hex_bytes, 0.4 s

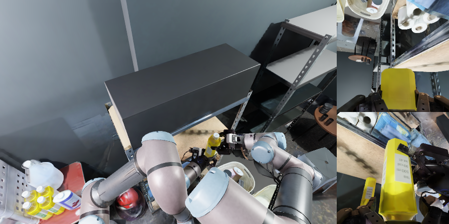R 231 793 487, -74 57 36, -44 0 -90, 82. L 234 907 486, 64 31 70, -74 0 67, 54. Camera 989, -1 75 66, 100 2 0

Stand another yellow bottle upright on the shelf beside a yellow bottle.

8697FF84F8B07498680FD8047FD801800800800D4B
